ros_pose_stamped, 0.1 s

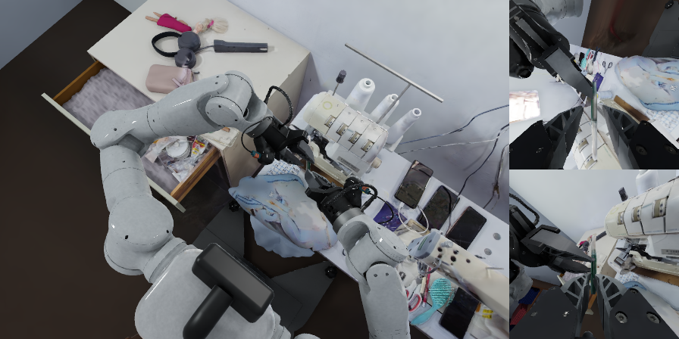R 353 12 307, 41 78 -47, 45 -62 -64, 9. L 375 42 313, 17 -76 -63, -32 56 -77, 30. Camera 94 -16 1044, 24 19 -95, 62 -78 0
right_pose: {position: {x: 0.3534, y: 0.0124, z: 0.3067}, orientation: {x: -0.850, y: -0.119, z: -0.297, w: 0.419}}
right_gripper: {position: 0.0086}
left_pose: {position: {x: 0.3746, y: 0.0422, z: 0.3131}, orientation: {x: -0.182, y: 0.883, z: -0.432, w: 0.007}}
left_gripper: {position: 0.0302}

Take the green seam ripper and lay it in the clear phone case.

right_pose: {position: {x: 0.3536, y: 0.0125, z: 0.3066}, orientation: {x: -0.850, y: -0.118, z: -0.297, w: 0.420}}
right_gripper: {position: 0.0000}
left_pose: {position: {x: 0.3748, y: 0.0380, z: 0.3090}, orientation: {x: -0.184, y: 0.883, z: -0.431, w: 0.006}}
left_gripper: {position: 0.0305}
